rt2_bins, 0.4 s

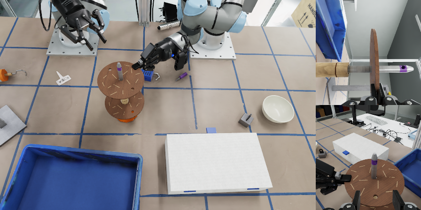R 366 -147 324, 63 60 -50, 69 -72 0, 50. L 391 -23 240, 64 -77 2, -1 1 100, 6. Camera 878 10 813, -50 6 -86, 2 100 6

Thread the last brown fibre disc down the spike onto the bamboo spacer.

0 128 128 128 128 128 128 111 128 128 110 128 128 128 255
